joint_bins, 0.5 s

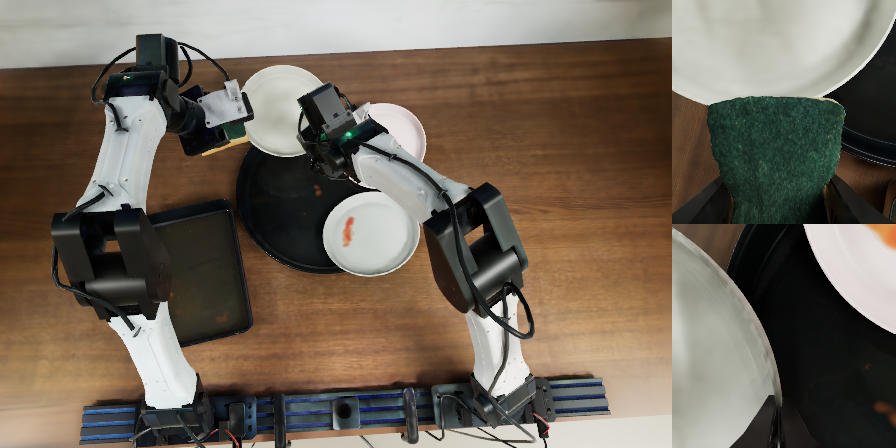R joints 31 123 95 -29 4 82, 477 26 94, 50 23 -83, -64 -54 -54, 3. L joints 0 120 107 -58 18 72, 484 199 148, 31 -31 -90, -93 -32 -21, 44. Camera -4 13 929, 36 -2 -93, -5 -100 0

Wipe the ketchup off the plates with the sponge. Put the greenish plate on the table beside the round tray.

124 123 123 127 124 120 0 128 128 128 128 128 127 0
